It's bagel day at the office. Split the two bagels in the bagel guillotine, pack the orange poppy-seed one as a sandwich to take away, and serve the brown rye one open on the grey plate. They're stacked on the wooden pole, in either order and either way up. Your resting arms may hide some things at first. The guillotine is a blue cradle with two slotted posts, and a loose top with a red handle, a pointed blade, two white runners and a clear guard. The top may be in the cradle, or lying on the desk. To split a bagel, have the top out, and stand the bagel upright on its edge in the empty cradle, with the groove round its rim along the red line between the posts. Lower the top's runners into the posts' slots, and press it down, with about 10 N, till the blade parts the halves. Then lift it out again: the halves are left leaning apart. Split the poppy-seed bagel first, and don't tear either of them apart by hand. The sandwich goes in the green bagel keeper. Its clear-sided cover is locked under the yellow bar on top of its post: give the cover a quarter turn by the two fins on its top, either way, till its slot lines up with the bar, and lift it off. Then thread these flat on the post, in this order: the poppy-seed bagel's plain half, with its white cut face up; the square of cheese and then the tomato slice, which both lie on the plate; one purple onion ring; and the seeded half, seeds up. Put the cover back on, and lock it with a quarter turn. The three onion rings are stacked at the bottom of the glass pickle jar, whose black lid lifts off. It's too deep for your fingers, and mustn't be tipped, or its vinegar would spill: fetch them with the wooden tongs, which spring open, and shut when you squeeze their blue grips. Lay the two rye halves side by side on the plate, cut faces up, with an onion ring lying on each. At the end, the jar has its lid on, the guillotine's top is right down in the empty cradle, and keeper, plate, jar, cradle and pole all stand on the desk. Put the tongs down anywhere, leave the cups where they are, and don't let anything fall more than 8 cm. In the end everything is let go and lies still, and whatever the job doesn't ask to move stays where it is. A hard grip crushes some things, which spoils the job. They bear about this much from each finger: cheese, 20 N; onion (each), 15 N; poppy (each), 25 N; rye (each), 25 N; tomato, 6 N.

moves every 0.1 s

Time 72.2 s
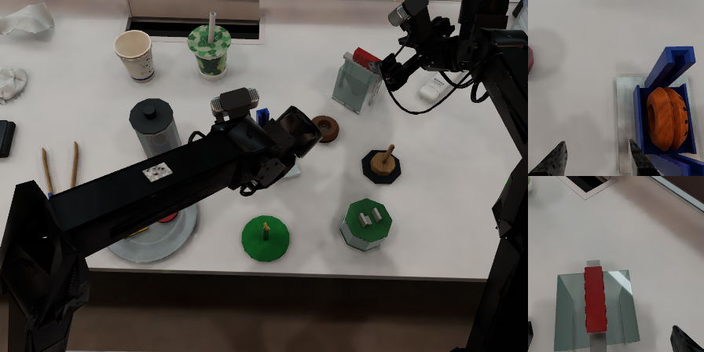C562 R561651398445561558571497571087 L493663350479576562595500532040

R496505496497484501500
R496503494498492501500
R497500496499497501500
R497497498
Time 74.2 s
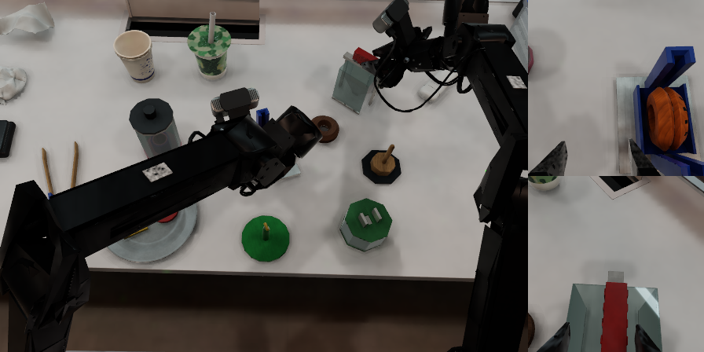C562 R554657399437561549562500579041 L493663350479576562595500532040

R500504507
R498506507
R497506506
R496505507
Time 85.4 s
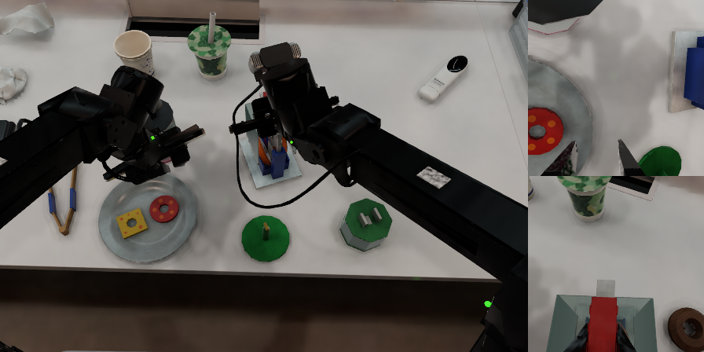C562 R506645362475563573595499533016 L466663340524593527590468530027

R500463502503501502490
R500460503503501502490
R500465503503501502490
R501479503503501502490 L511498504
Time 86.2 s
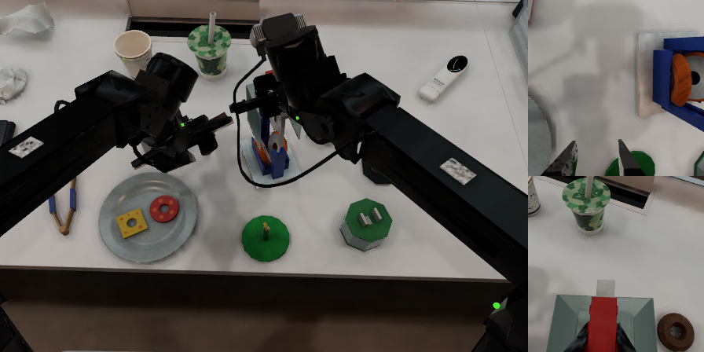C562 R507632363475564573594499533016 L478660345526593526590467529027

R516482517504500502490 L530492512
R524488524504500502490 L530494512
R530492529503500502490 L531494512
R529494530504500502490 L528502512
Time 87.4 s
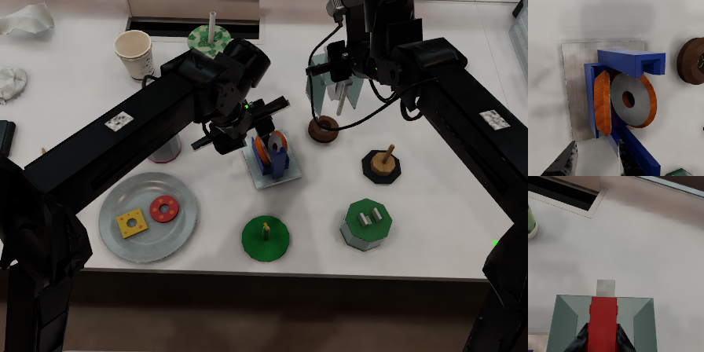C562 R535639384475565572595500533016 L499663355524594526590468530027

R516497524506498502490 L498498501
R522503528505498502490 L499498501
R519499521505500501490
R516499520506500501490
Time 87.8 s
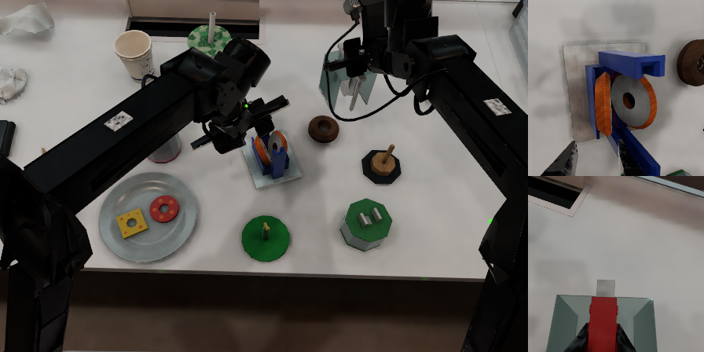C562 R543644392475565572594500533016 L499663355524594526590469530027

R516500523506498501490
R519504526506498501490
R519501520505500501490
R512499516505499501490
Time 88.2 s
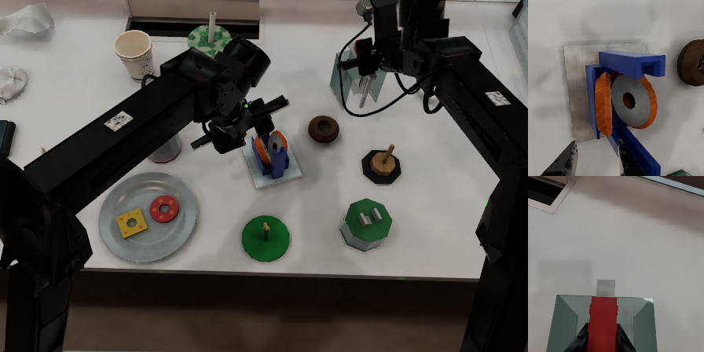C562 R550649397475565572594500533016 L499663355524594526590469530027

R506498514506498501490
R504500513506498501490
R504500512505499501490
R506499511505499501490
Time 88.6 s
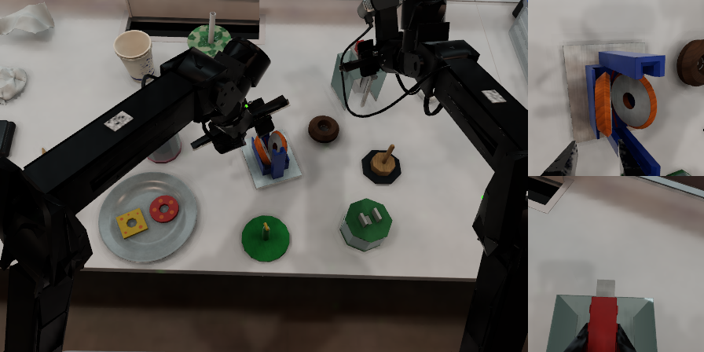C562 R551653400473564572594500535016 L499663355524594526590469530027

R505498510505499501490
R503495510505499501490
R503495509505499501490
R503496508504499501490
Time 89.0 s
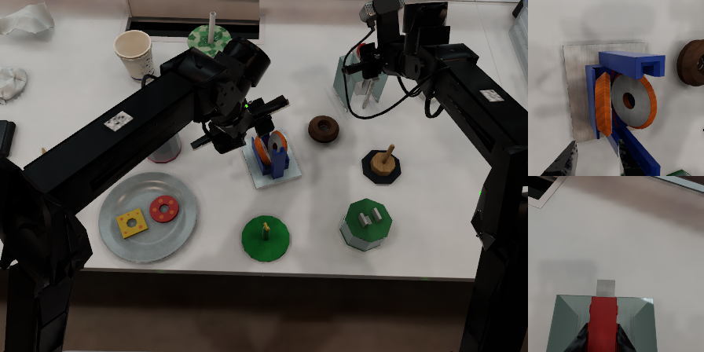C562 R553656401473564572594500535016 L499663355524594526590469530027

R503494509505499501490
R502492508505500501490
R500489507505499502490
R499488507505499502490
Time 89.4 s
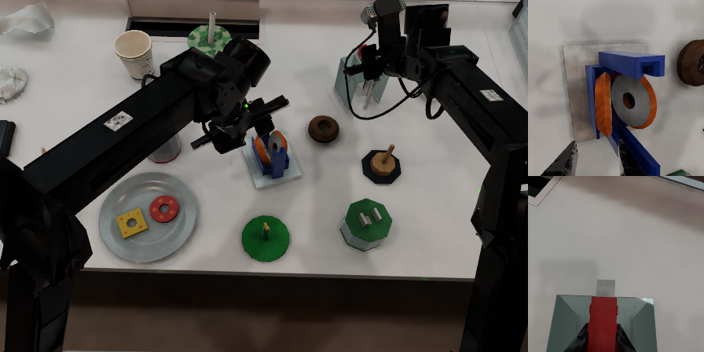C562 R554657402473564572593500536016 L499663355524594526590469530027

R499488507505500501490
R500488507505500501490
R500488506505500501490
R500490505504500501490
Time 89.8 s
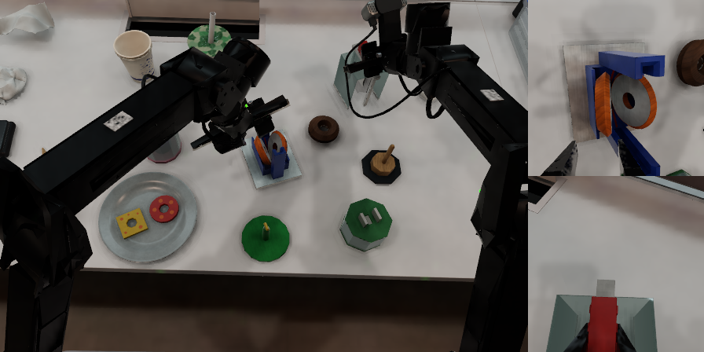C562 R554655403472562573593500536016 L499663355524594526590469530027

R500494503
R500496501
R500497500
hold
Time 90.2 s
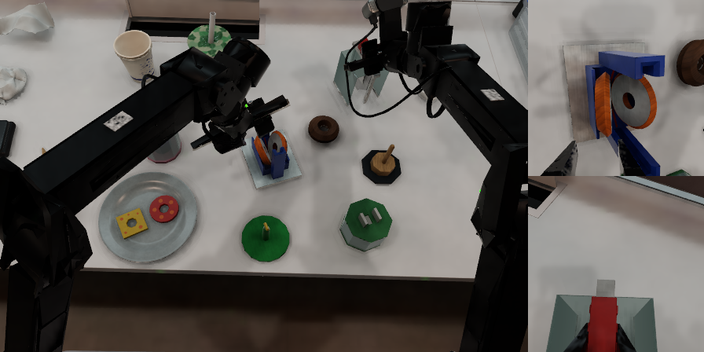C562 R554655404472561574593499536016 L499663355524594526590469530027

hold
R500503500
R500506500
R500509500
R500510499
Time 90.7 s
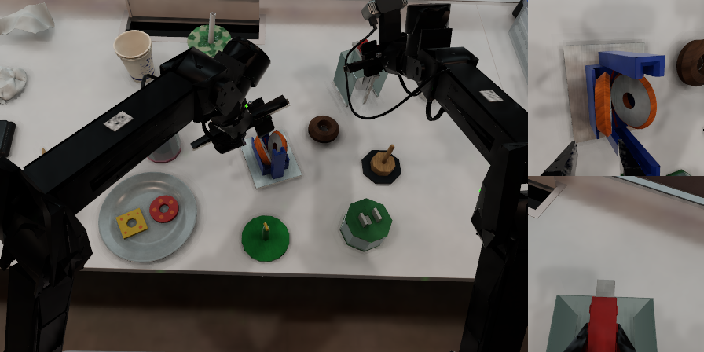C562 R554655404472560575593499536016 L499663355524594526590469530027

R500511500
R500513500
R500512500
R500510499
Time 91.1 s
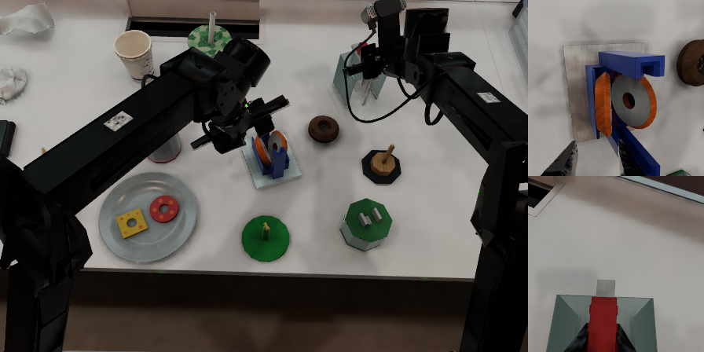C562 R554657404472560575593499536016 L499663355524594526590469530027

R500508499
R500507499
R500507499
R500507499
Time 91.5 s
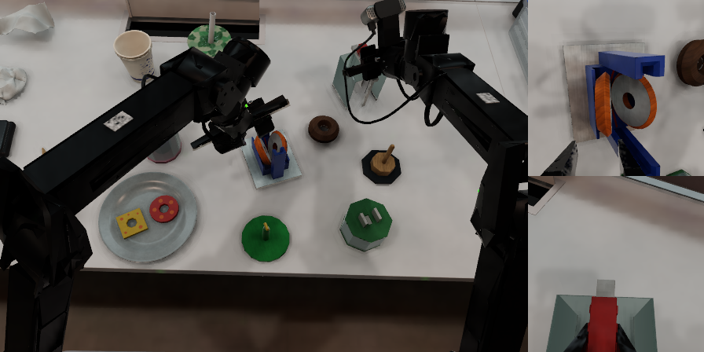C562 R554658404472560575593499536016 L499663355524594526590469530027

R500505499
R500503500
hold
hold
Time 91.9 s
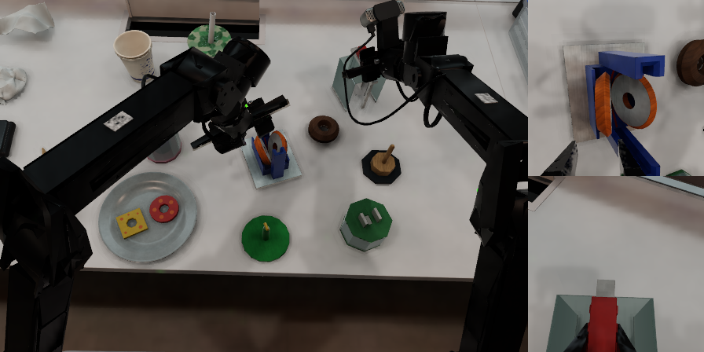C562 R554659404472561574593500536016 L499663355524594526590469530027

hold
hold
R500499500500500500540 L502506500
R500500500500500499540 L504511501499500500500
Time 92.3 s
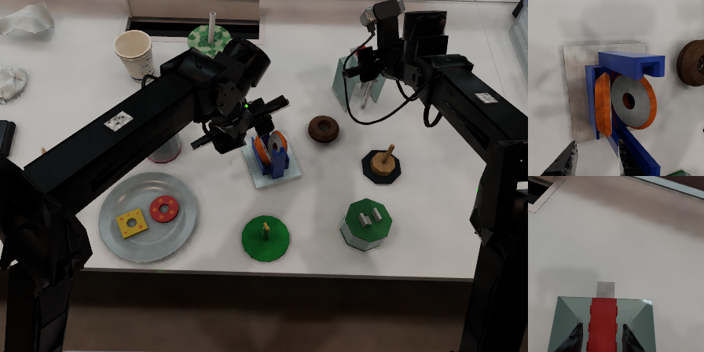C562 R554659404472560575593499536025 L499663355524594526590469530027

R503494490499500499540 L507518503
R506491482498500499537 L509523503498500501500
R507489481498500499524 L509523502
R506496482499500499511 L507518502
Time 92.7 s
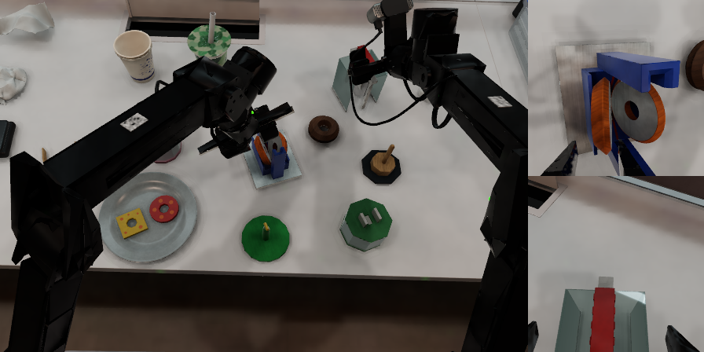C562 R555654400472559575594499535081 L501669356523594525590470530027

R503505482 L506514503
R502506484 L504513503
R502502488 L503512501
R502500490 L503512501
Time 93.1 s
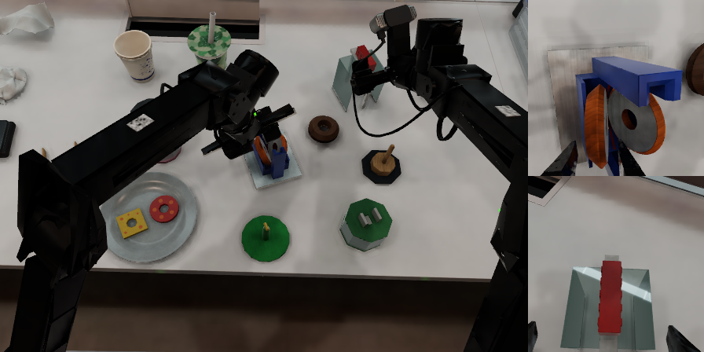C562 R556654395472560575594499535081 L502671357524594525590469530027

R502502490 L503512501
R502503490 L503512501
R502503490 L503511501
R502502492 L502510500
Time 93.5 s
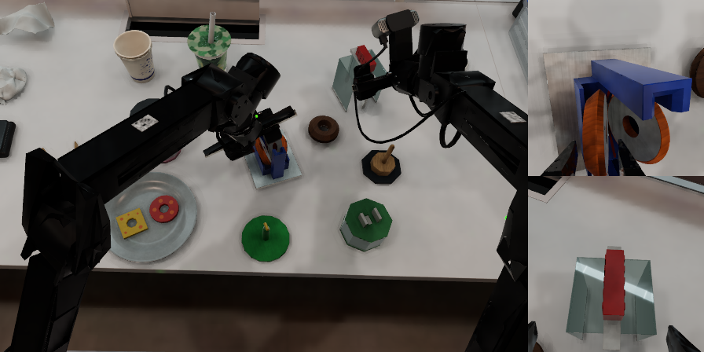C562 R556654392472560575594499535081 L502673358523594525590469530027

R501502495 L502508499
R501503497 L501507499
R501503497 L501506499
R501503497 L501506499
R501503497 L501506499
R501503498 L501505499
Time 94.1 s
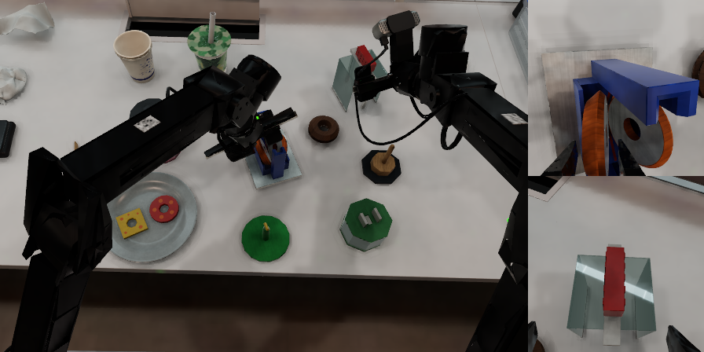C562 R557654391472560575593499536081 L503675358523594525590469531027

R500502498 L501503499
R500502499 L500502500
hold
hold
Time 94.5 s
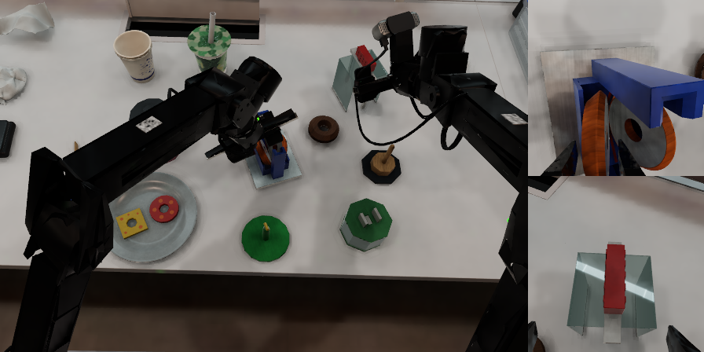C562 R557655391472561574593499536081 L503675357523594525590470531027

hold
hold
R496501493500496501500 L500500500499500500483
R493502486501492502500 L500500500499500500483
R488501477504485503500 L499499500500500500490
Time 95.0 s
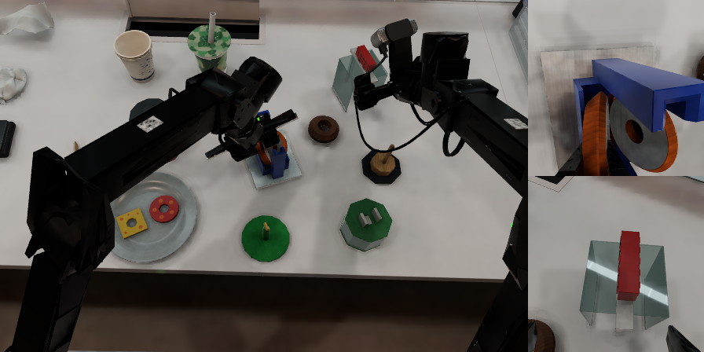C562 R555656387467561572591501542081 L503676357523594524590470531013

R485499472507481503500
R483498470507479504500 L499493499
R482498469507479504500 L498487499
R483499468507479504500 L497480498500500500506
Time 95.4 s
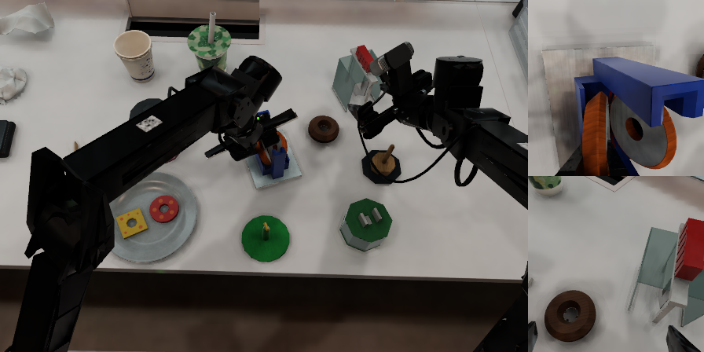C562 R551657376449555566580502560081 L503675357523594524590471531013

R483499467507478504500 L497475499
R483499467507478504500 L497473499
R483499466507478504500 L497473498
R484500465507478504500 L495476495501502496500
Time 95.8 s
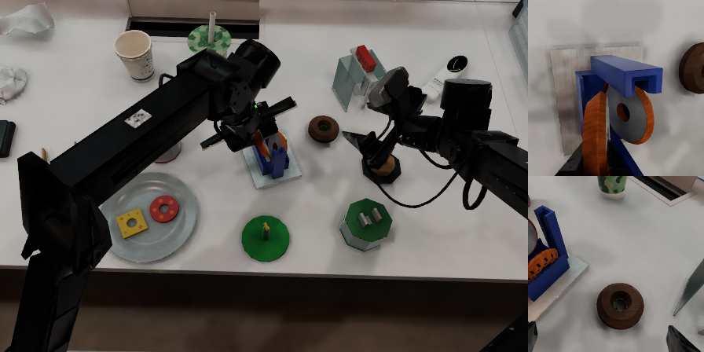C562 R545657362428547552559500581081 L501666357523594524590470531013

R484501464507478504500 L493479493502503493500
R483502463506478504500 L491482485504506487500
R482502463505478504500 L489484480507508483500
R482503463505478505500 L491484476508509480500
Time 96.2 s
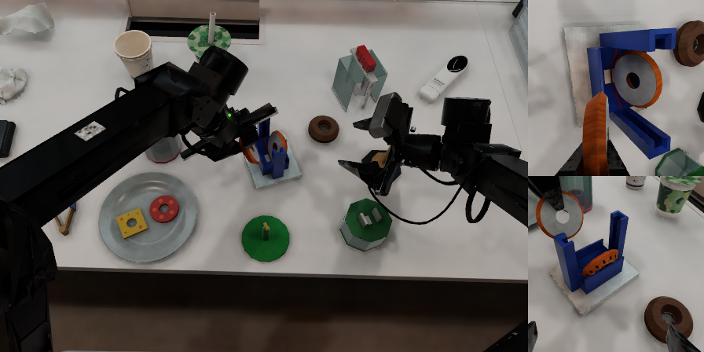C562 R539657349415540535536496593081 L495662349537589526587457525013

R481503463505478505500 L494485476509509479500
R479504463505478505500 L502489473509509479500
R477506464504478505500 L509491471509510479500
R473508470504478505500 L522493476509510479500
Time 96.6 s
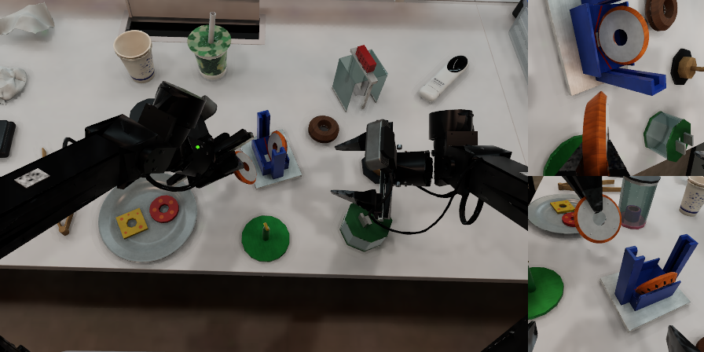C562 R532659337407534514511490599081 L494661338558576529576437513013

R470508476504478505500 L530494480509509480500
R479504486502486504500 L524493489506506486500
R491501492500494503500 L523493494505505487500
R499499497499499503500 L523495496506505487500
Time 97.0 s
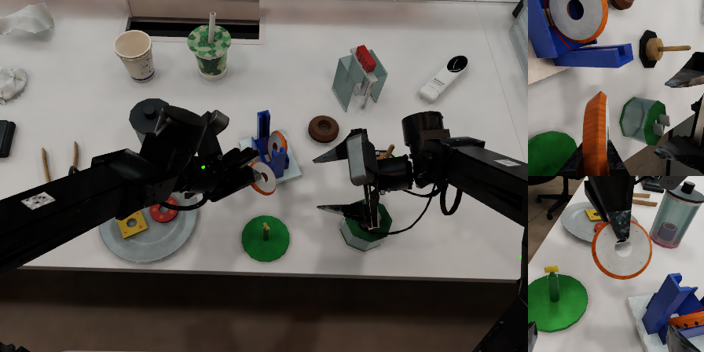C562 R526660332405532501496486599081 L502661334572563529565424504013

R499499498499499503500 L524497493505506486500
R499499498498499502500 L517497496503505490500
L514497498503504492500
L513500498503504492500
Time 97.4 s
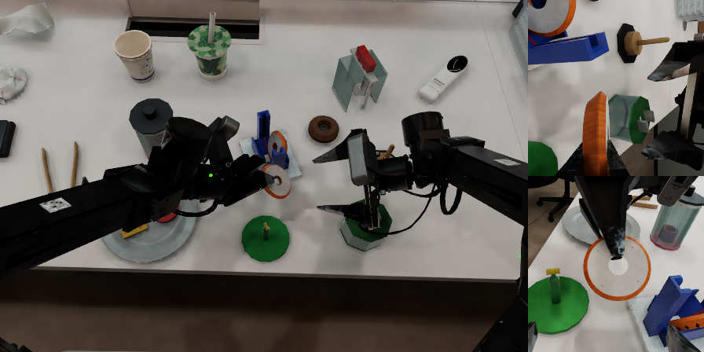C562 R525660332405530500496487599081 L508662333579554529557418498013

L513502496503504492500
L511500497503504493500
L511498498503504493500
L511499498502503494500
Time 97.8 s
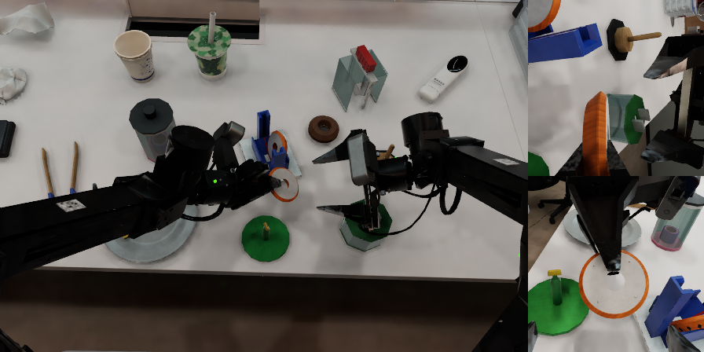C562 R525660332405530499496488599081 L510664332583549528552415495013

L510500497502503494500
L508499497502503495500
L506497498502503496500
L504496498501502497500
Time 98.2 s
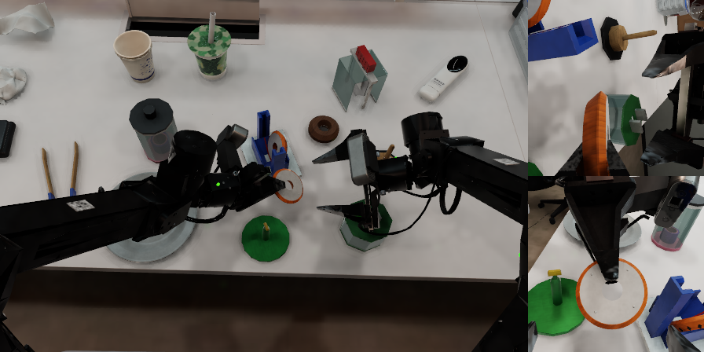C562 R525660332405530499496488599081 L512664332585546527549413493013

L504497498501502498500
L503497497
L503497498
L502498498
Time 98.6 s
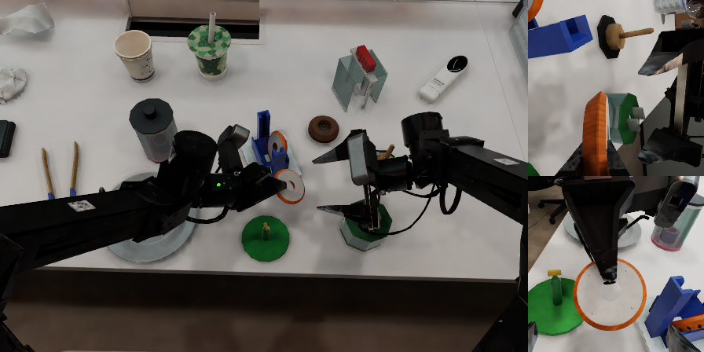C562 R525660332405530499496488599081 L513664332586544527548413492013

L501498499
hold
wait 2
R495501501
R490502502500499500500
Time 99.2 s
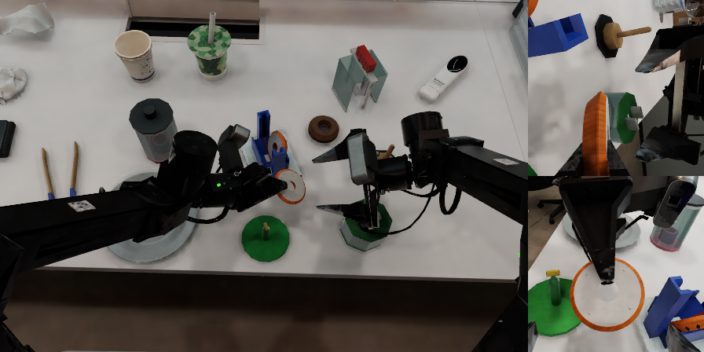C562 R525660332404530499495488599081 L513664331586544526547412492013

R485504502500498500500
R484506502500498499500
R486505503
R492504503
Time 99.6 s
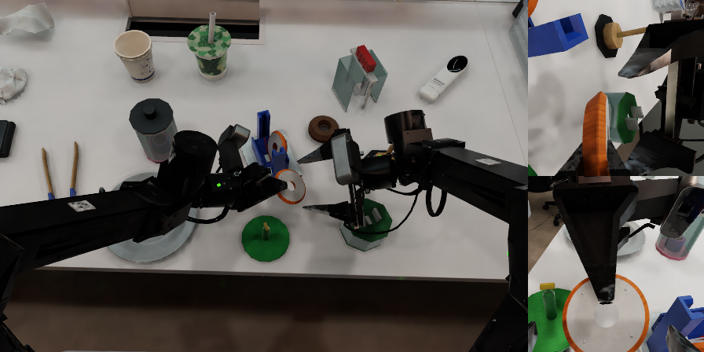C562 R519661332404529496492487599081 L513664331586544526547412492013

R494504503
R494505502
R493506501
R493506501
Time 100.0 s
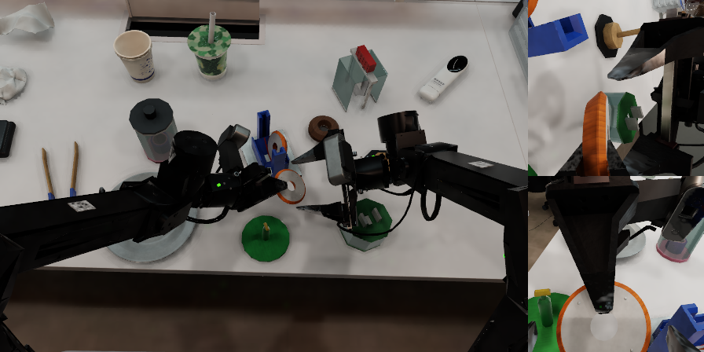C562 R517662332404529496492487599081 L513664331586544526547412492013

R493505502
R493505502
R496504502
R499504502
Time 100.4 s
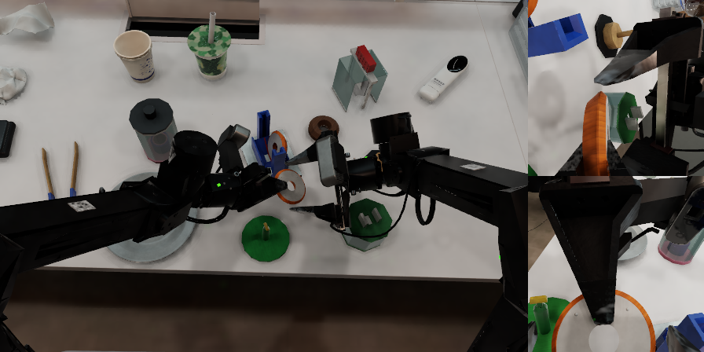C562 R514663332404529496492487599081 L513664331586544526547412492013

R501503502
R501503502
R501503502
R501503502
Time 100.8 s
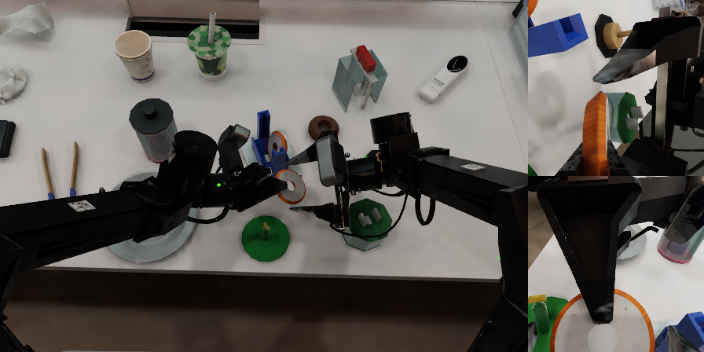C562 R514663332405530497493487599081 L513664331586544526547412492013

R501502501
hold
hold
R500500500500499500478
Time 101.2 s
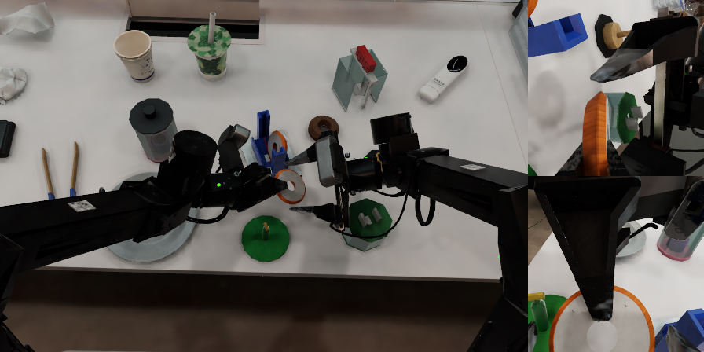C562 R514663332405530497493488599077 L513664331586544526547412492013

R500500500500499500478
R500500500500499500487
hold
hold
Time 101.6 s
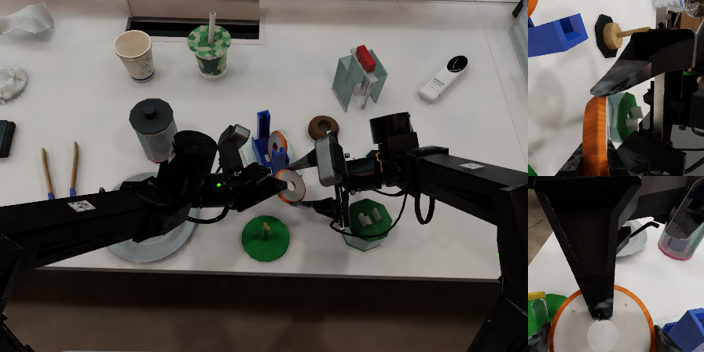C562 R514664332405531496492488599063 L513664331586544526547412492013

hold
R500499500500500501506
hold
L500501500500500500522
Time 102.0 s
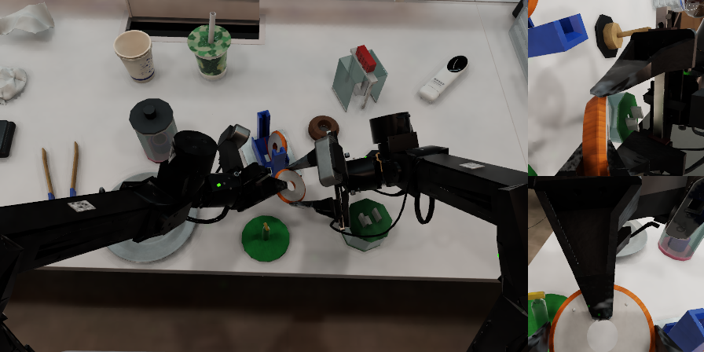C562 R514664332405531496492488599063 L513664331586544526547412491017

L500500500500500500522
L493497498500500500513
L487494496
R505498499 L477491495502501502500
